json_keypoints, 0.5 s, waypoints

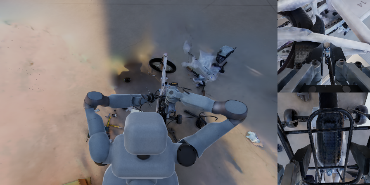R 412 -209 411, 17 -1 -99, 6 100 -1, 60. L 566 -160 328, 45 -66 -60, 77 -5 64, 11. Camera -134 27 1565, 51 0 -86, 0 -100 1
{"right": {"points": [391.6, -207.1, 529.0, 409.2, -249.0, 410.9, 413.9, -168.8, 410.5]}, "left": {"points": [511.7, -80.5, 399.6, 577.9, -160.5, 337.4, 554.2, -158.9, 317.8]}}

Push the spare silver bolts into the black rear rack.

{"right": {"points": [391.6, -207.3, 529.2, 410.5, -228.5, 410.9, 412.8, -189.2, 410.8]}, "left": {"points": [512.5, -80.6, 403.9, 574.6, -160.6, 338.7, 559.2, -159.6, 325.9]}}
